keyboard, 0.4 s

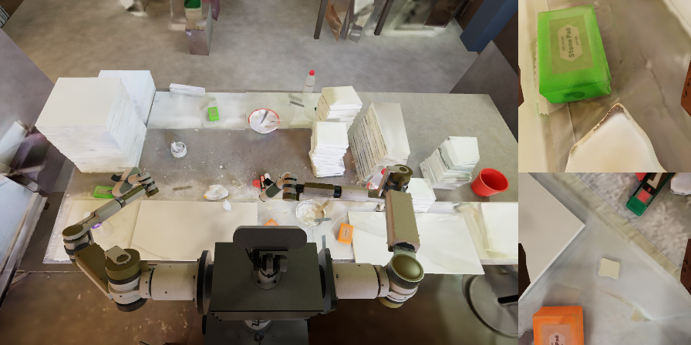R 76 1213 622, -23 94 26, 73 0 68, 84. L -704 1295 698, -74 64 20, 29 3 96, 84. Camera 1368, 2 85 52, 100 -3 0

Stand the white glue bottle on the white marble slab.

R> x1 L> a30 r6 s15 q10 l5
